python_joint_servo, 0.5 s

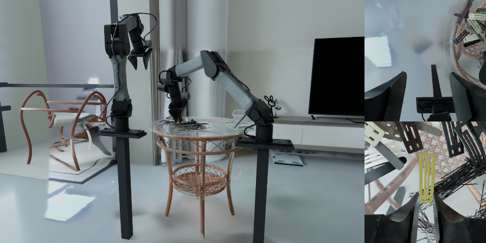R joints 64 141 124 -65 25 70, 256 120 25, 44 -8 -90, -13 -99 2, 19. L joints 10 86 110 -82 6 10, 295 350 308, 54 -1 -84, -3 -100 -1, 59. Camera -959 -281 252, 94 29 -18, 30 -95 0
right.servo_j([1.121, 2.459, 2.166, -1.141, 0.439, 1.213])
right.gripper.move(0.019)
left.servo_j([0.177, 1.493, 1.918, -1.437, 0.103, 0.183])
left.gripper.move(0.059)

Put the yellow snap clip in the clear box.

right.servo_j([1.125, 2.367, 2.158, -1.143, 0.427, 1.219])
right.gripper.move(0.005)
left.gripper.move(0.061)
